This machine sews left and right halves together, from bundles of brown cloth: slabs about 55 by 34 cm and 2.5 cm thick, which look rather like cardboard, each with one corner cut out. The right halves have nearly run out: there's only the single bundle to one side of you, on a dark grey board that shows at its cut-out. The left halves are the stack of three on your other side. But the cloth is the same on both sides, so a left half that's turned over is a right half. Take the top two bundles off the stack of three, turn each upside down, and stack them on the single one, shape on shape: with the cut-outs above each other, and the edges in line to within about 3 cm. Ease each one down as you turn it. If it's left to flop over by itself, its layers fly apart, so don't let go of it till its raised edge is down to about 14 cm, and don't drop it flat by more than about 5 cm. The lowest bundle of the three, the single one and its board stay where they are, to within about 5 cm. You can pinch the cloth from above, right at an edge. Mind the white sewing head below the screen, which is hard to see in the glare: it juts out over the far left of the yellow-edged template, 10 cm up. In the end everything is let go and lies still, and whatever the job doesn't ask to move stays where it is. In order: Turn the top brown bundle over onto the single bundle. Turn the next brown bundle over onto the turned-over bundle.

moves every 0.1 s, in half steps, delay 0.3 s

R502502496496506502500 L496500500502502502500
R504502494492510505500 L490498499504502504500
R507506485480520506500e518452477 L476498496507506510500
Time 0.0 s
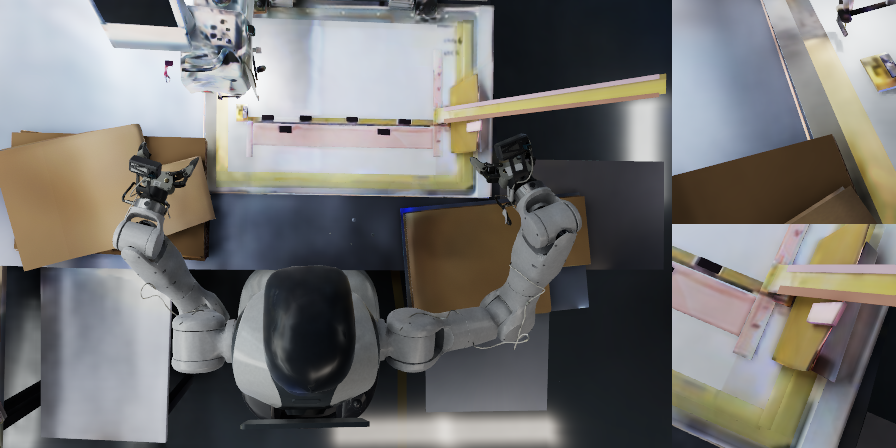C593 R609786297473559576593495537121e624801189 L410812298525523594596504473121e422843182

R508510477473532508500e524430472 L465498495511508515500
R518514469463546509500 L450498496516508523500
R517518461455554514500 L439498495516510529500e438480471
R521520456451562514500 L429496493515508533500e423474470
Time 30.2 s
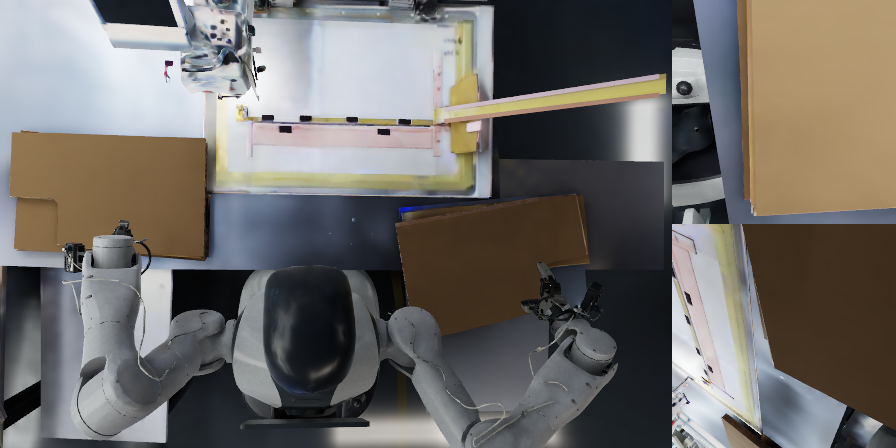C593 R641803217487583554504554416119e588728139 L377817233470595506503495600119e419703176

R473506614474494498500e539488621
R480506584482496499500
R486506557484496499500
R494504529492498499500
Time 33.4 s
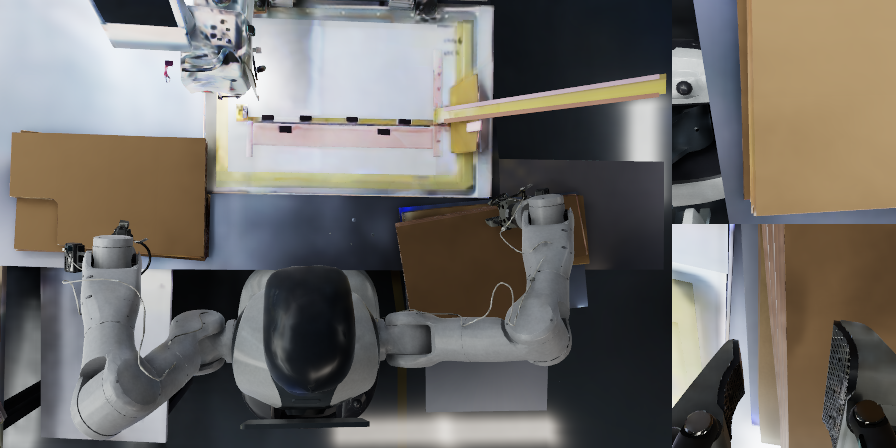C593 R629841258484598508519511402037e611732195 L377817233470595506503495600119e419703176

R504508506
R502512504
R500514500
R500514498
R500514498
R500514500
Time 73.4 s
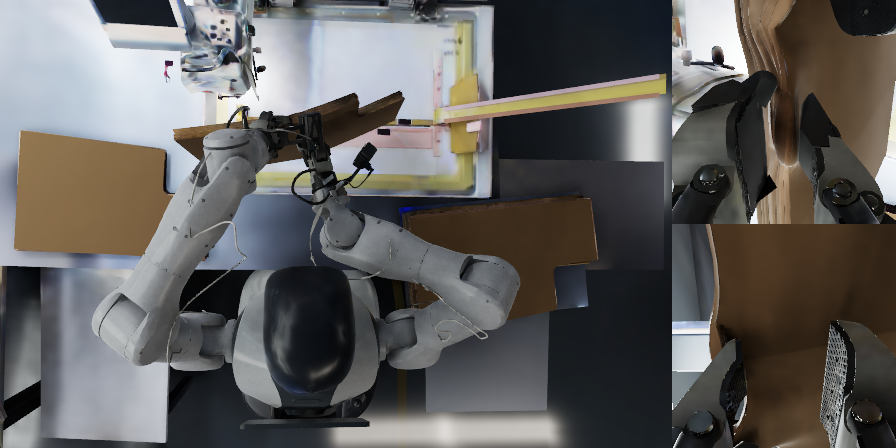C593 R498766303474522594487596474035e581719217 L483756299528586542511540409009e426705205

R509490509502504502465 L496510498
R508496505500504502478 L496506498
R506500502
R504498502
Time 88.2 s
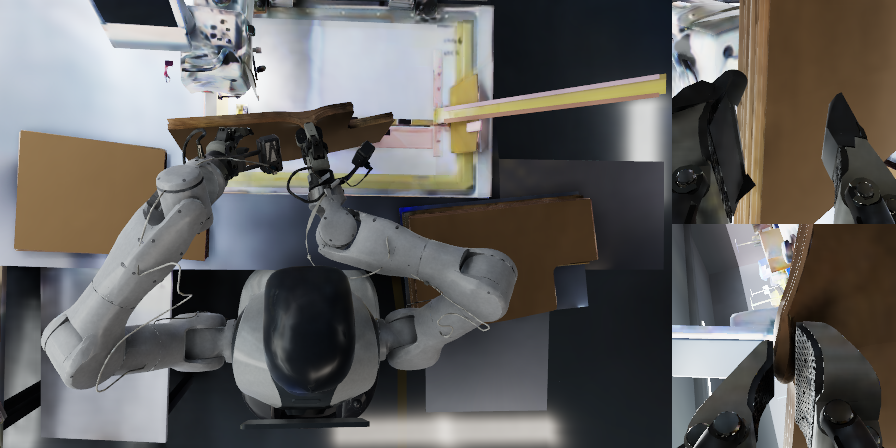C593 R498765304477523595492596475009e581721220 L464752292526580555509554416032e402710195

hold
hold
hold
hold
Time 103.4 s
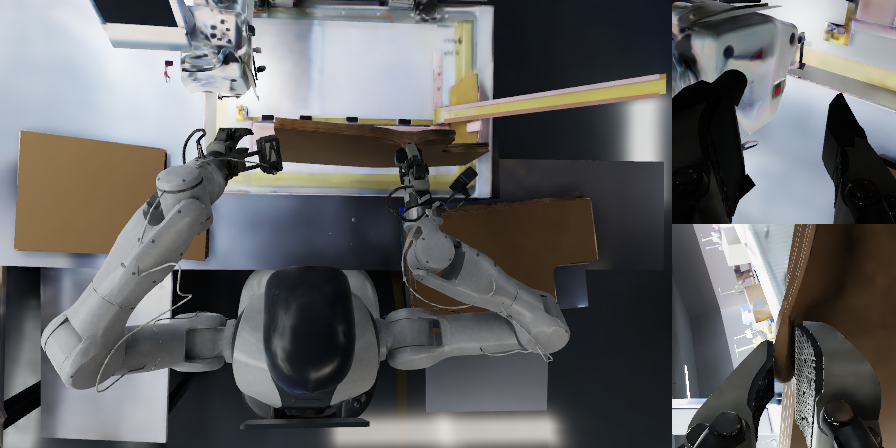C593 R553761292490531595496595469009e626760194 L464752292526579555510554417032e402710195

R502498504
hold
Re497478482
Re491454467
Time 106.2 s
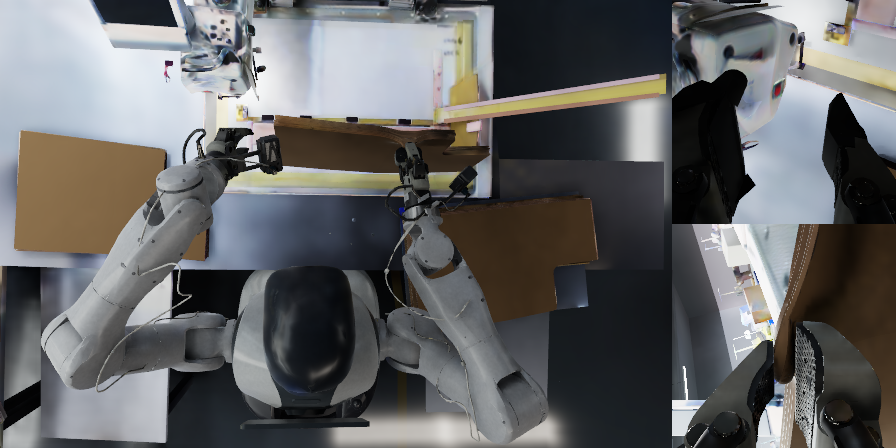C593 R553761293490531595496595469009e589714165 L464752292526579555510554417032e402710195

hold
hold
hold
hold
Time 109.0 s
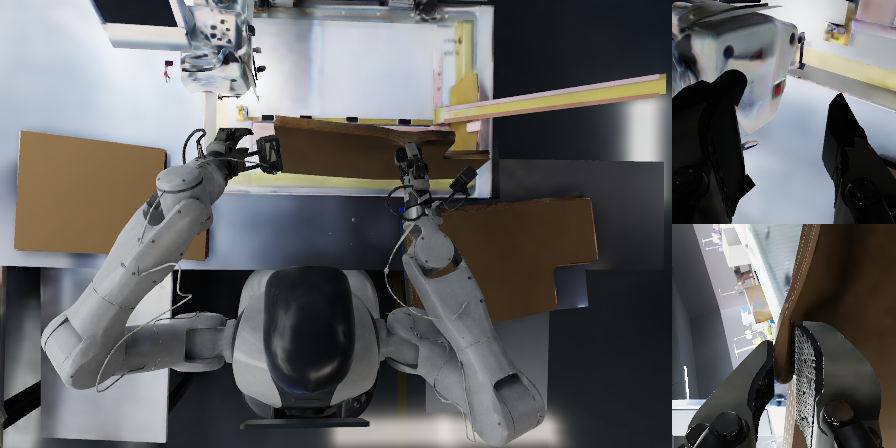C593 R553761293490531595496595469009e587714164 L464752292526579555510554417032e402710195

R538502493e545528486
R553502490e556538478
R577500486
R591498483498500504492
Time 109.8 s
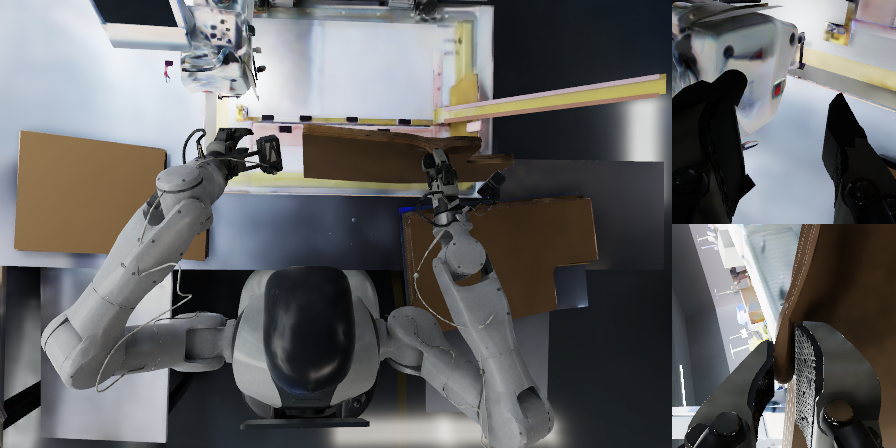C593 R571762289489532594497594467009e597722156 L464752292526579555510554417032e402710195

R671494483486496503492
R659496486482494501492
R634498494484494501492
R616506497484494501492
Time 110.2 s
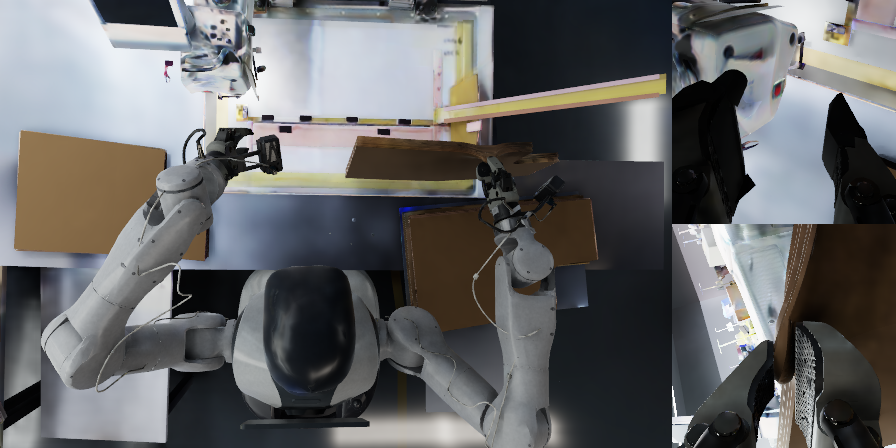C593 R602762285485538591499592461009e600729150 L464752292526579555510554417032e402710195

R586512499486494501492
R572514502490496501492
R546514502492496501492
R530510504
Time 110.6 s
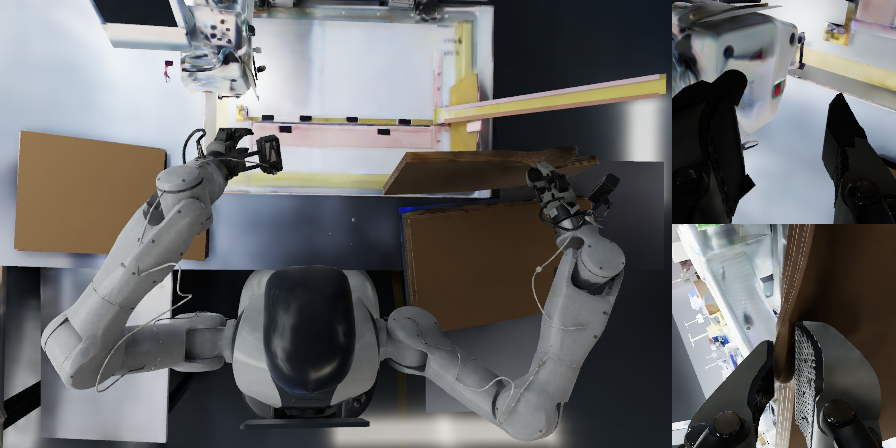C593 R628762282479549585502587451009e606730157 L464752292526579555510554417032e402710195

R513504483
R505502463
R507500429
R509498405
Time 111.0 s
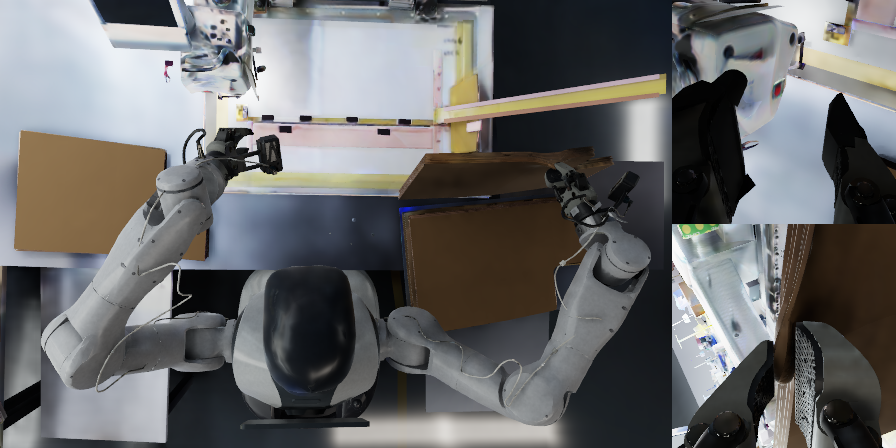C593 R637764282478552582503585447009e608730162 L464752292526579555510554417032e402710195

R515498379
R515498360500504500492
R519508354
R519518356500502500492
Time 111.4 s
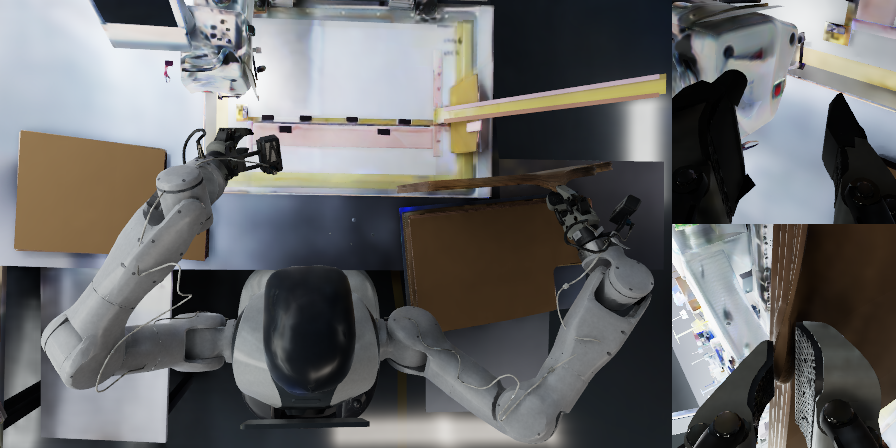C593 R638765266477553582503584447009e604731152 L464752292526579555510554417032e402710195

R517536358
R517546362498500500492
R516560366
R516570372
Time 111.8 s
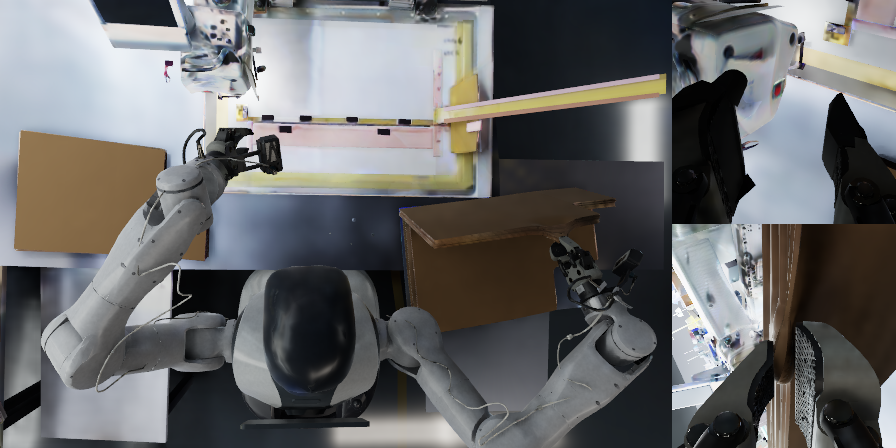C593 R642768237477553582504584446009e594733137 L464752292526579555510554417032e402710195

R515584380
R515592388500502500492
R512604401
R511612409
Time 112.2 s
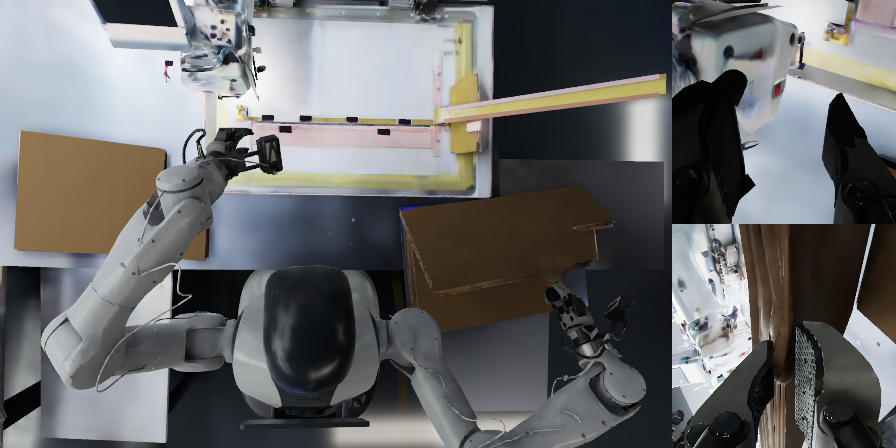C593 R644782211477554581506584445009e588740128 L464752292526579555510554417032e402710195

R510624421500502502492
R509630433
R504624454498500502492e528542498
R503616466e530536504
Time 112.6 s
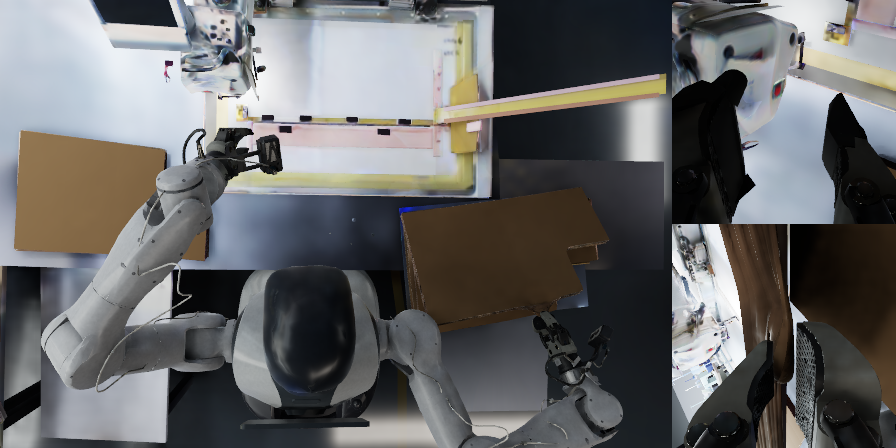C593 R647804190477555580507583445009e587749122 L464752292526579555510554417032e402710195

R502600478498500500492
R501584486
R500558494
R500542498e517508509
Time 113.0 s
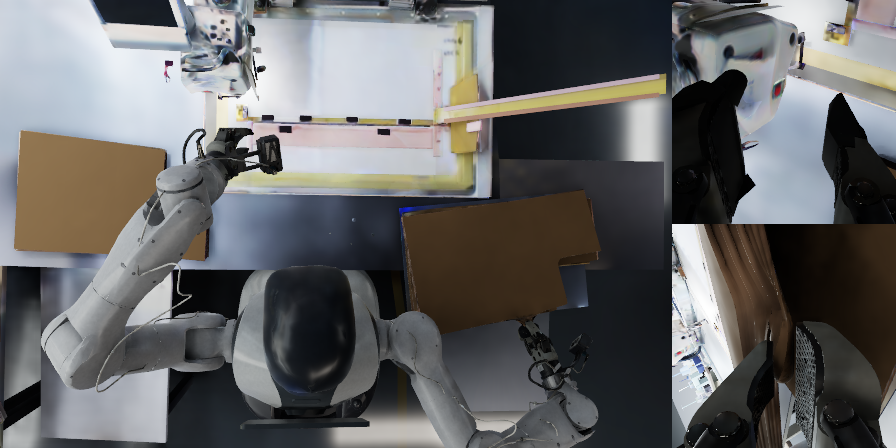C593 R648828180477555580508583445009e592758121 L464752292526579555510554417032e402710195

R502522500e513496509
R500510500
hold
hold
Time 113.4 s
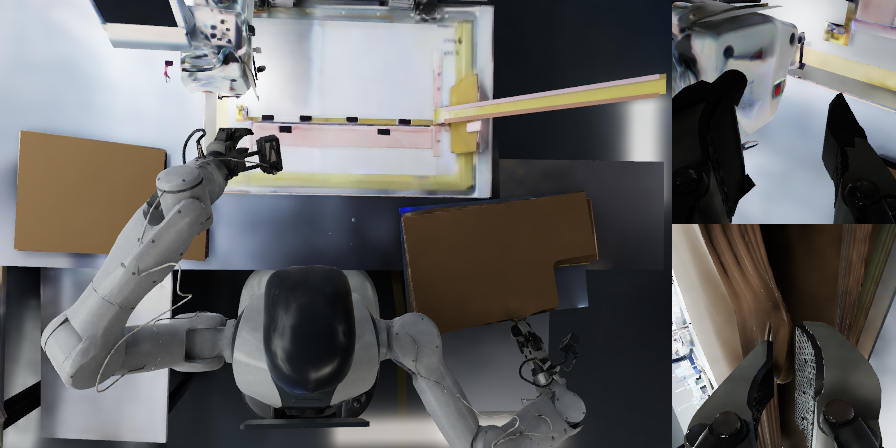C593 R648838179477555581508583446009e594763121 L464752292526579555510554417032e402710195

hold
R500508502
R500514502
R500512502498502500520
R500508502500500500520
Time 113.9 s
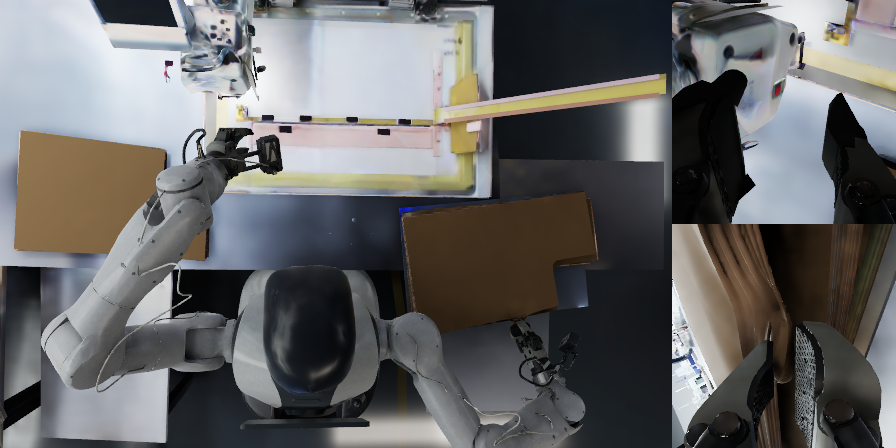C593 R648839179477555580508583445009e595763122 L464752292526579555510554417032e402710195

R499502492500500500516
R501502482e507492508
R502488472e504484506
R501476464
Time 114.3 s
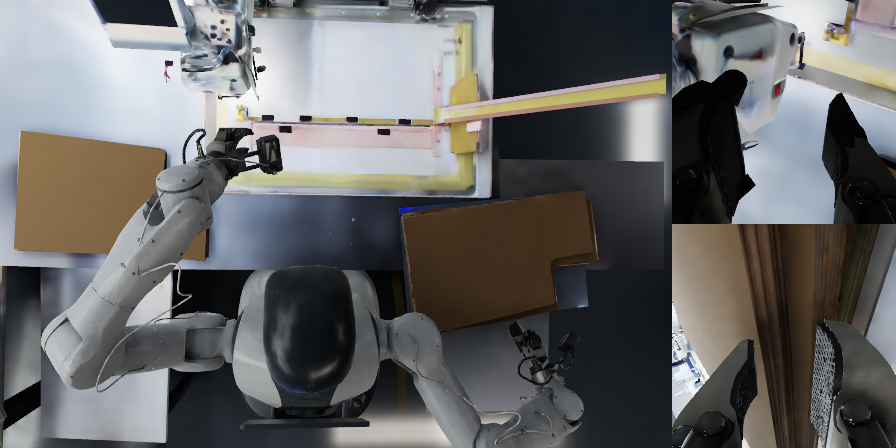C593 R648841179478556580508583444026e596763122 L464752292526579555510554417032e402710195

R502448474
R503424484
R497422512494500498500
R493432535490500499500e486424523
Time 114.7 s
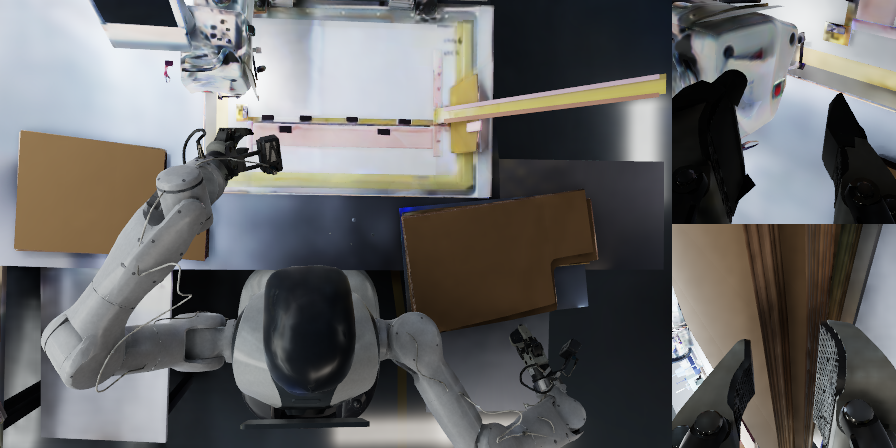C593 R648837174478556580508583445028e595760123 L464752292526579555510554417032e402710195

R483444571482500497540e489406541
R477456592474500498540
R465454621468498498540
R465452639464498497540
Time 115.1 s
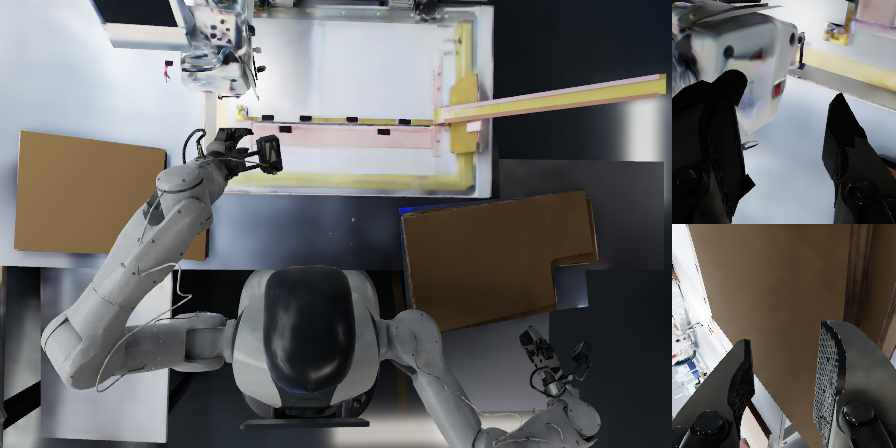C593 R649823178480559578508580441034e592748125 L464752292526579555510554417032e402710195

R461452649461496495540
R461454649460496495534
R462454651460496495518e498426627
R462454653461498495507e501438638
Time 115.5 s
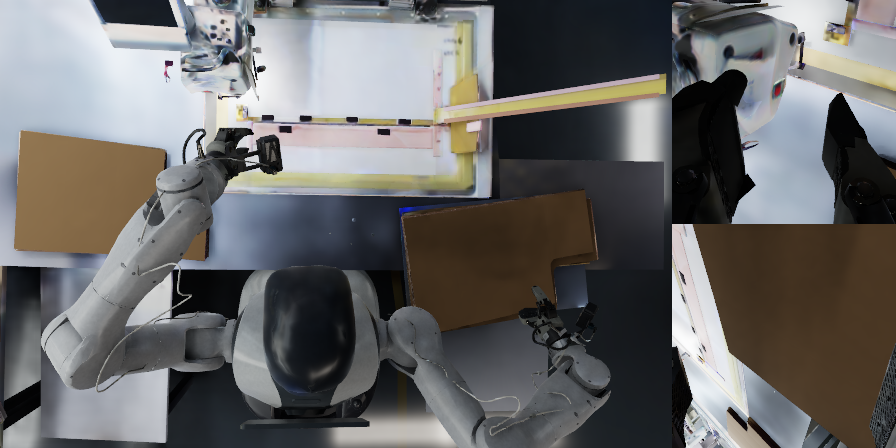C593 R644813204482576563507565424094e590729139 L464752292526579555510554417032e402710195

R467462639461498495500
R472464631465496495500
R478474602474496496500
R484482577480498496500
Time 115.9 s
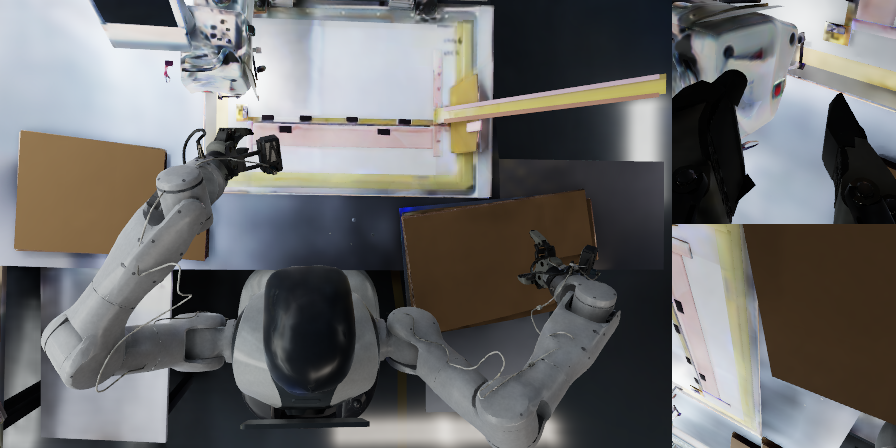C593 R637803234485590540507542409119e590716163 L464752292526579555510554417032e402710195

R491492543488500499500
R496496522
R498500506
hold
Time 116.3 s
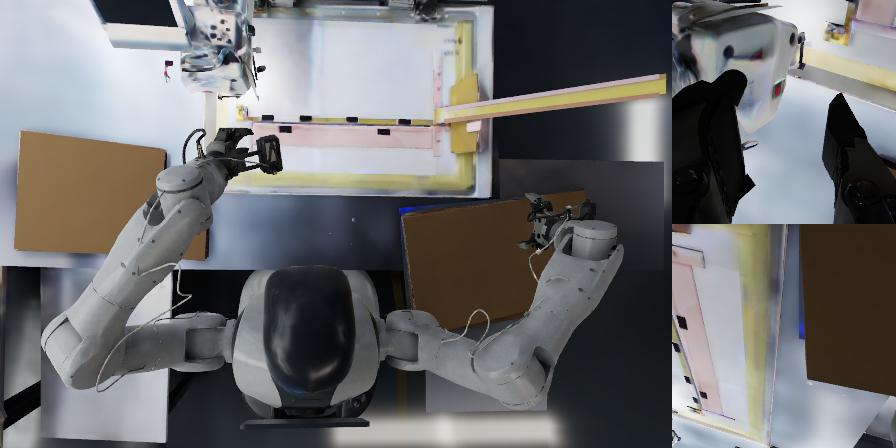C593 R633797253487596525509526404120e590713182 L464752292526579555510554417032e402710195

hold
hold
R496514502496500500460
R496526504496498500460
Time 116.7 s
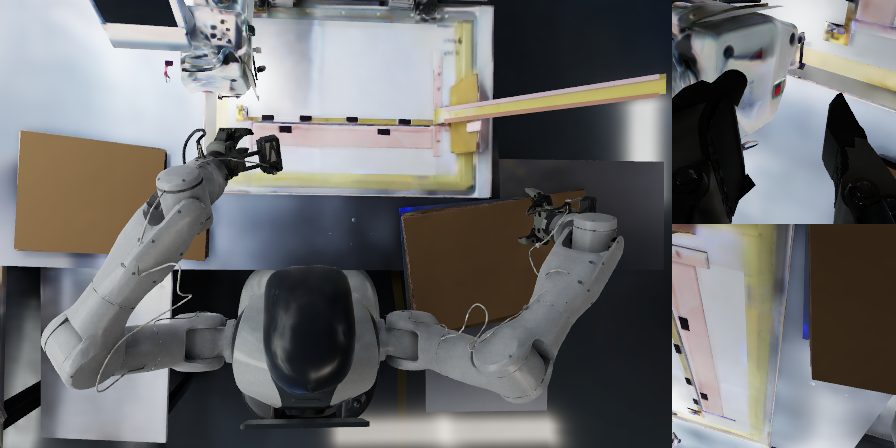C593 R633797255487596524509525404120e590713185 L464752292526579555510554417032e402710195

R497558508492496501460
R495584512490496503460
R491614517486494503460
R492628521484494503474
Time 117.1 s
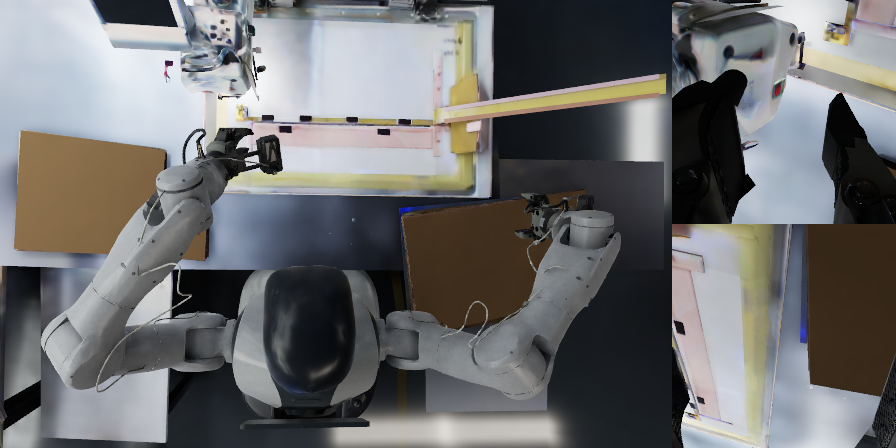C593 R633801256487597522510523403083e591714187 L464752292526579555510554417032e402710195

R491622517486494503490
R495606512488496503500
R496574506492498503500
R498550502
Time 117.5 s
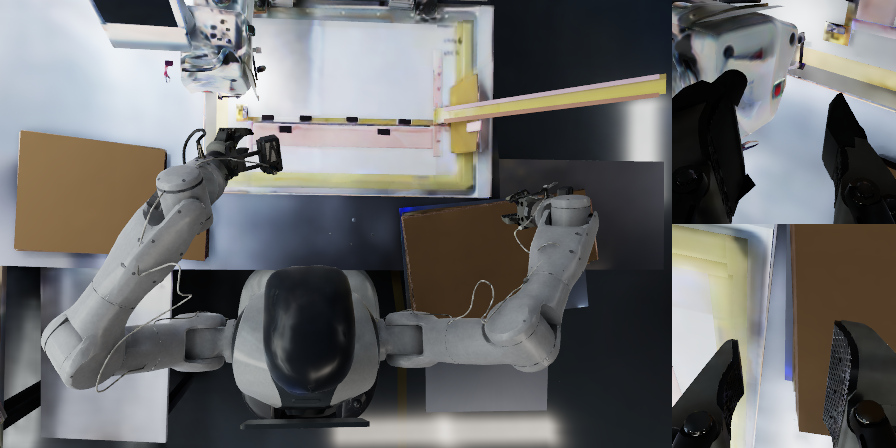C593 R632822260486598513513515402037e598720197 L464752292526579555510554417032e402710195

R500522502
R500508500
hold
hold
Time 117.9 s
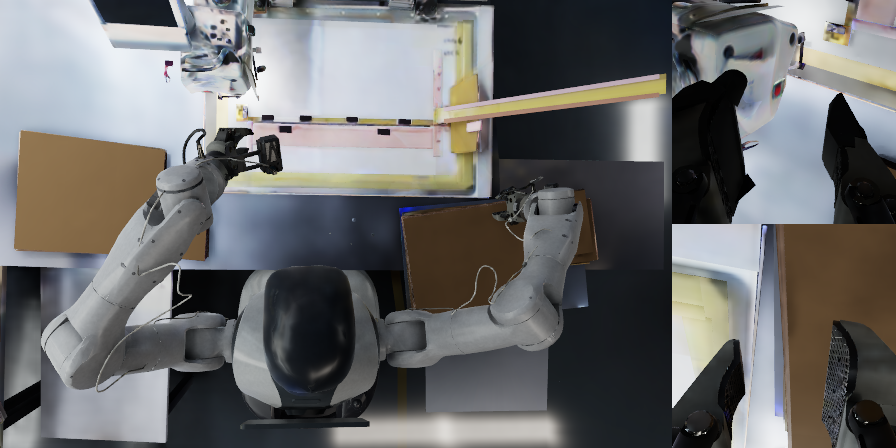C593 R632836261484598508515511402037e603727204 L464752292526579555510554417032e402710195

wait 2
R502504504
R504508506502498500500
R502512504
R502514500
R500514498
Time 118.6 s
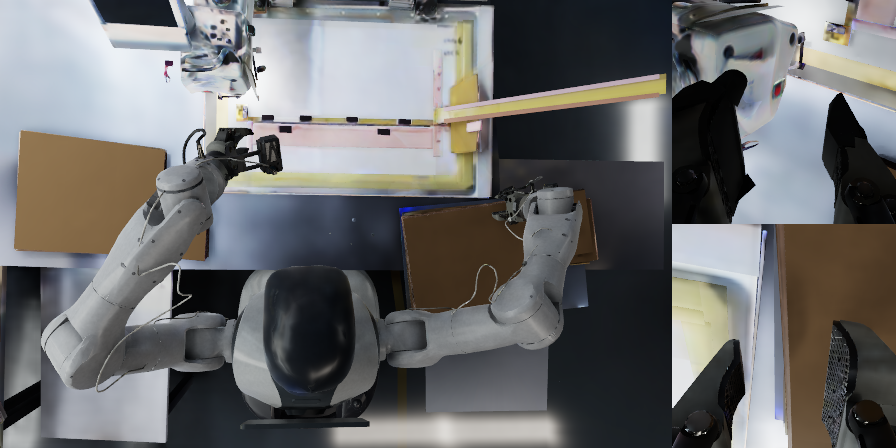C593 R632837262484598509515511402037e604728205 L464752292526579555510554417032e402710195

R500512498
R498514500
R498514500
R498514498
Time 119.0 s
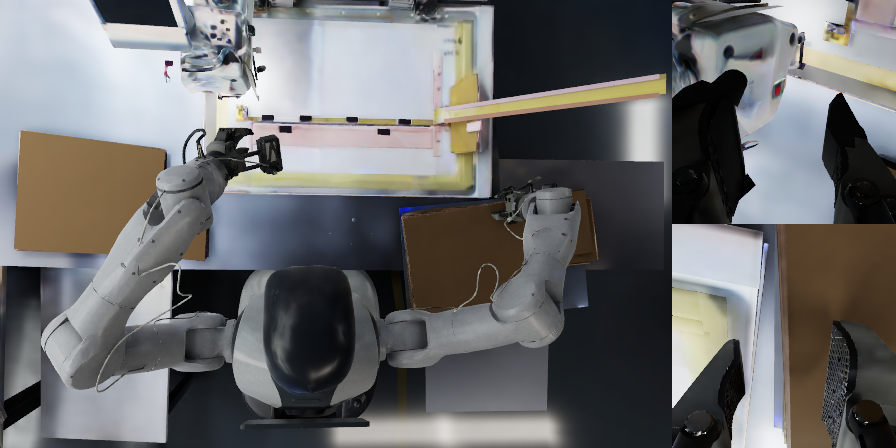C593 R632839262485598509515511402037e605729205 L464752292526579555510554417032e402710195

R500500500
R500500500
hold
hold
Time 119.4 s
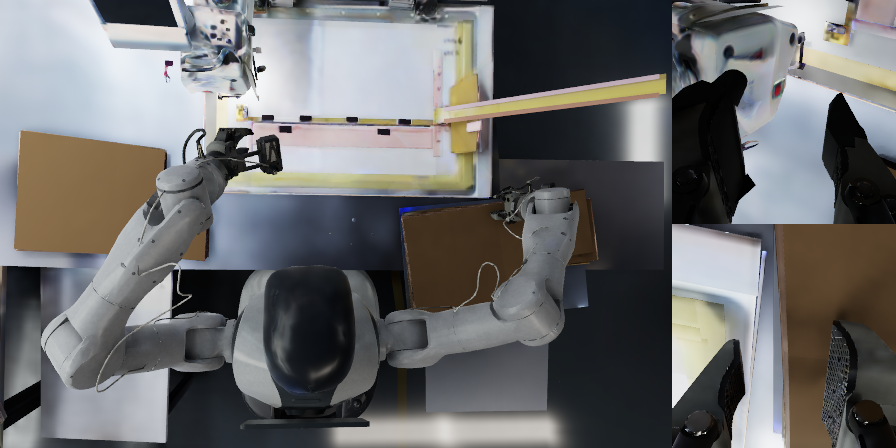C593 R632841262484598509515511402037e605730206 L464752292526579555510554417032e402710195

R500500500500500500463
R500500500500500500463
R500500500500500500476
R500502498500500500491
R500500498500500500491
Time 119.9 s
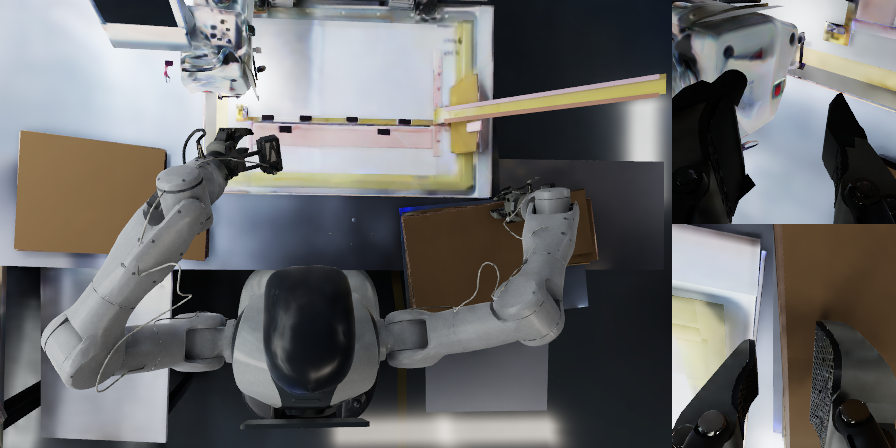C593 R632841262484598509515512402017e605730206 L464752292526579555510554417032e402710195

R500500498500500500491
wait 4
R500488500
R500476500
R500450500
R500430500
R504438502
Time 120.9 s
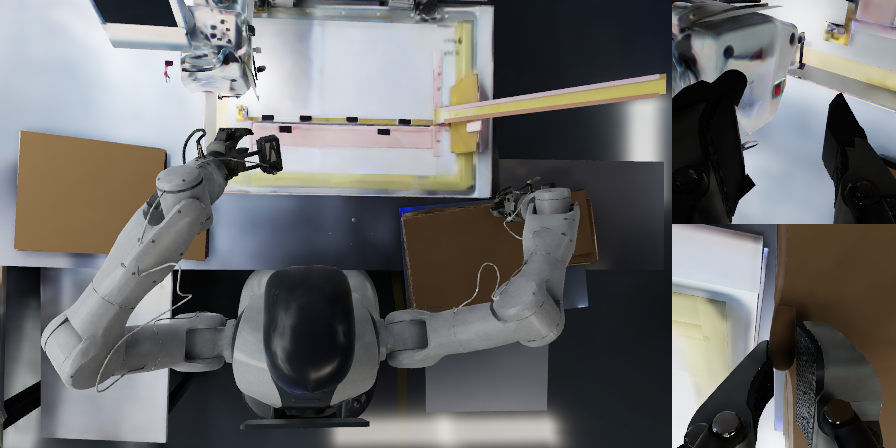C593 R632839262484598509515512402009e605729205 L464752292526579555510554417032e402710195

R510456505
R517476507502502498491
R523486508
R527492506502504498491
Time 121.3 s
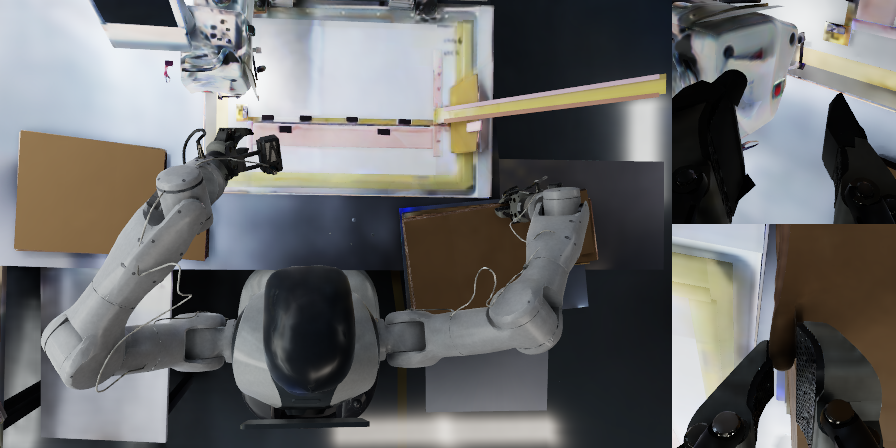C593 R632830261483598508515511402009e602725203 L464752292526579555510554417032e402710195

R529496506
R524500504502504500491
R518502505
R510516505500502498491
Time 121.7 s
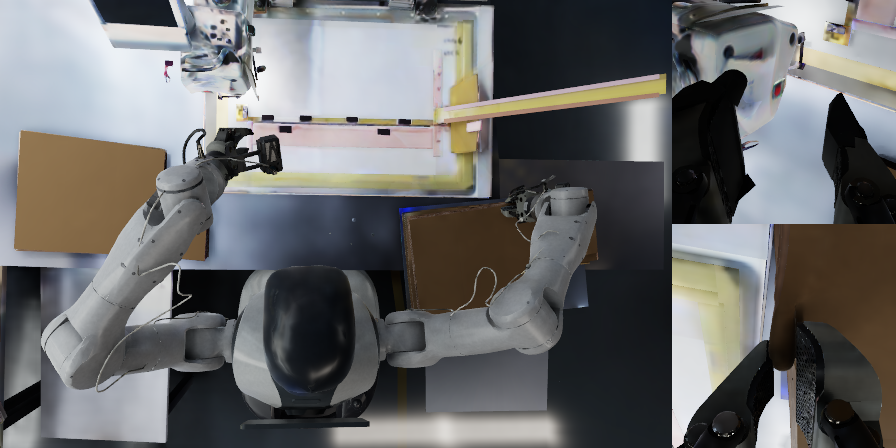C593 R636827262484598509513511402009e602725203 L464752292526579555510554417032e402710195

R506530506
R504544506
R502552504
R500540502
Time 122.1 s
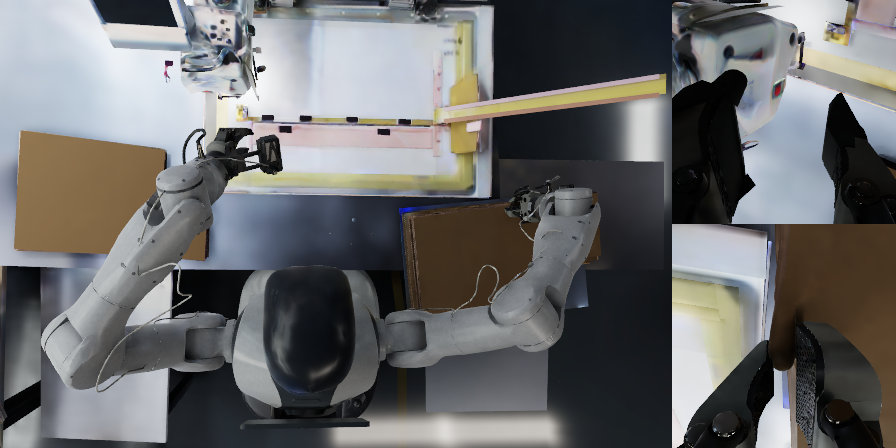C593 R639830262485598509511511401009e604727204 L464752292526579555510554417032e402710195

R498526502
R498514502
R498506502
hold
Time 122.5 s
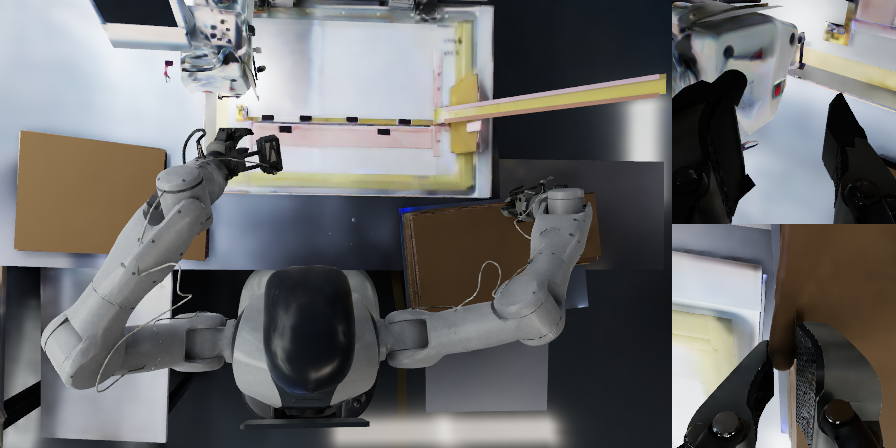C593 R639838262485598509512511401009e606731206 L464752292526579555510554417032e402710195

hold
R498486502
R500472500
R500448500
R502434500
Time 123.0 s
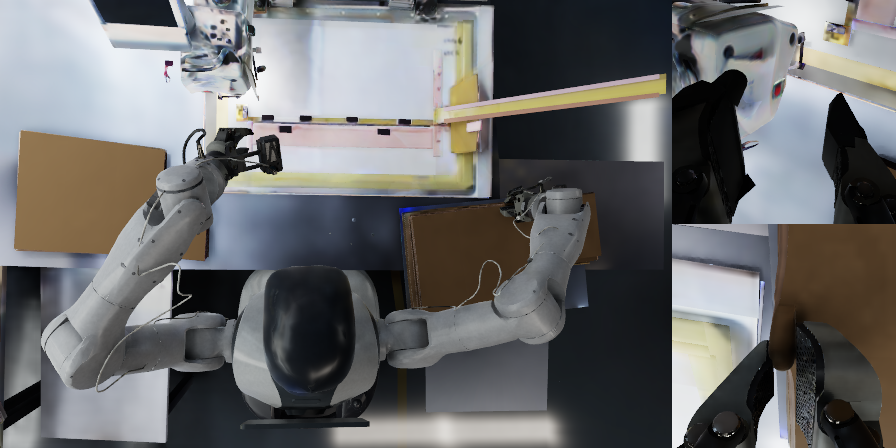C593 R639839262485599509512511401009e606731206 L464752292526579555510554417032e402710195

R504450498502502500491
R504472496
R502490494502504498492
R500498494
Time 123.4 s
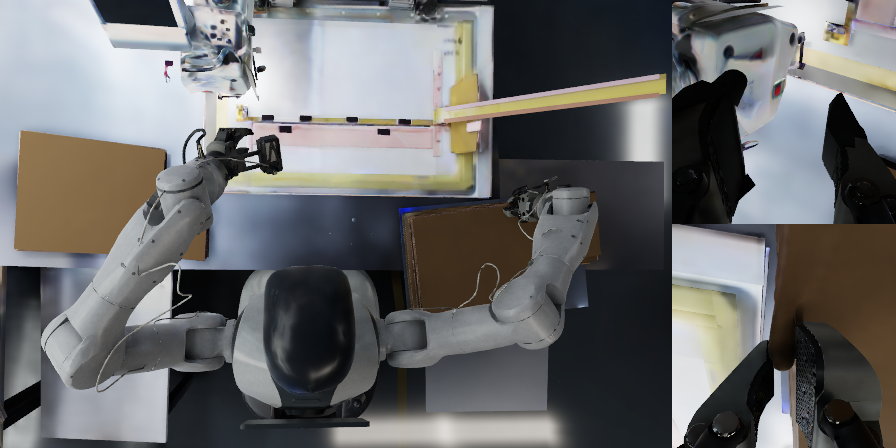C593 R638831262484598509511511401009e604728205 L464752292526579555510554417032e402710195

R500520494
R500538496
R500550496
R500552494
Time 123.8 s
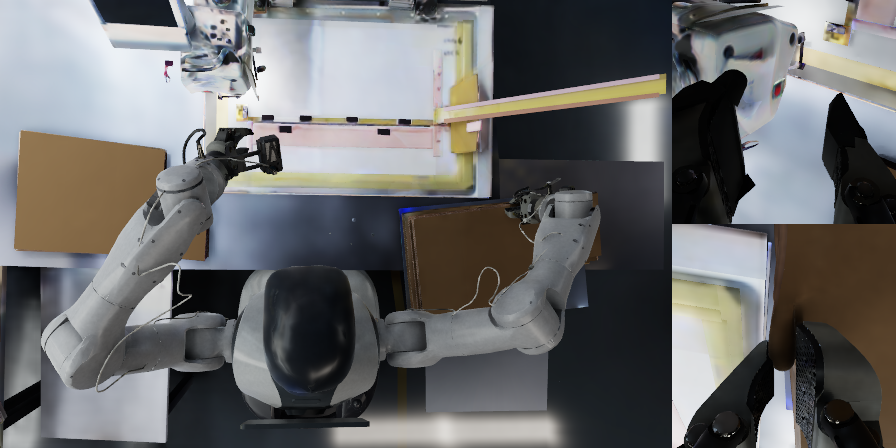C593 R639829261485598511510512401009e604727203 L464752292526579555510554417032e402710195

R500536494
R498518494
R500508496
R500504496
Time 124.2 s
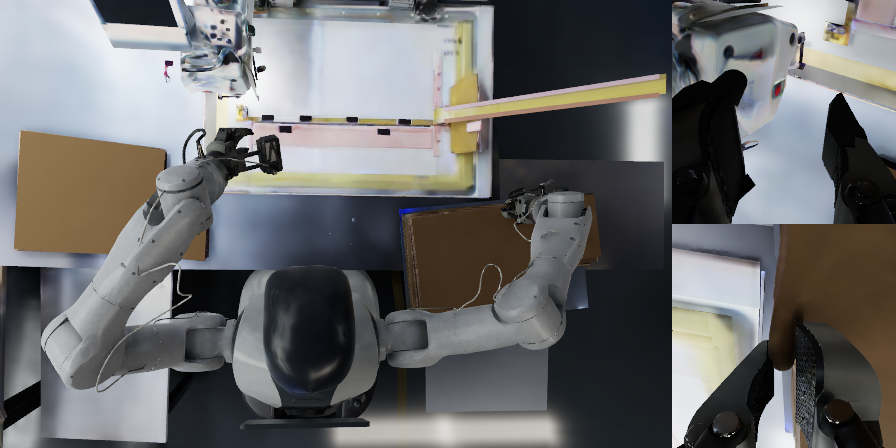C593 R639838261486598511510513401009e606730204 L464752292526579555510554417032e402710195

R500502496
R500502496
R500502496
R500502496
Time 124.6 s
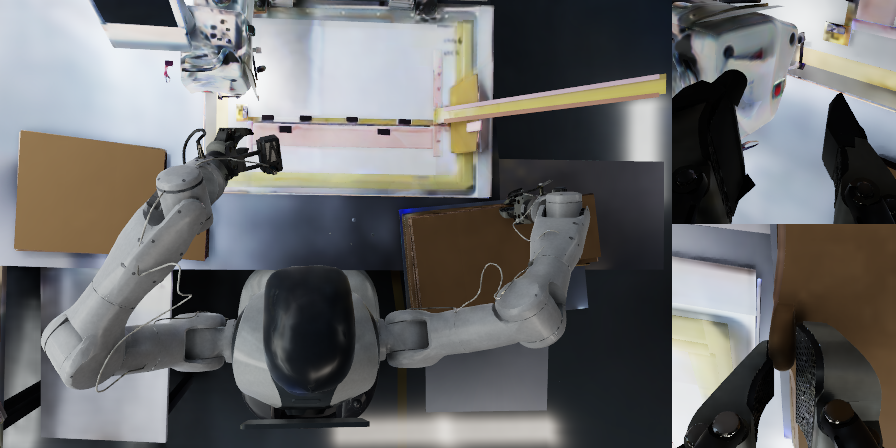C593 R639839261485598511510512401009e607731205 L464752292526579555510554417032e402710195

R500502496
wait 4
R500500498498502500522
R500500498500502500522
R500498504502500500517
R501496508
R501496508
R500496506
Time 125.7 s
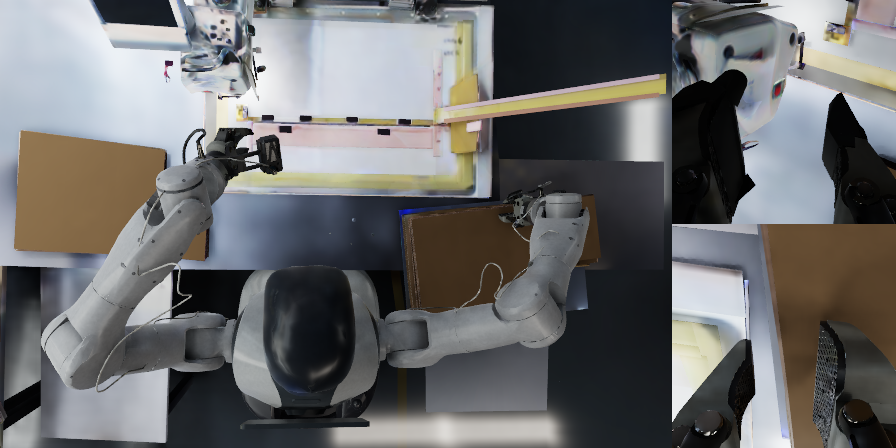C593 R639840259485598509509511401028e607731205 L464752292526579555510554417032e402710195

R500498504
R500494502
R500488502
R500464500
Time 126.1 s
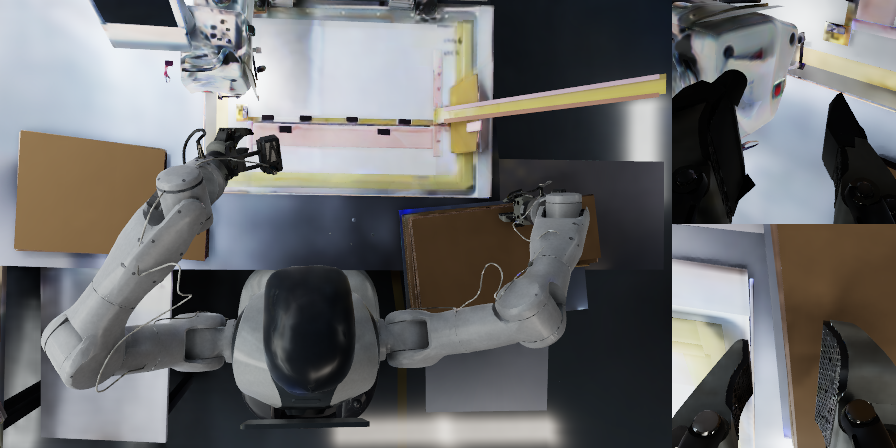C593 R638840260485598510509511401029e607731205 L464752292526579555510554417032e402710195

R502442498
R500422498502500498540
R498410494504500498540
R489404487508500497540
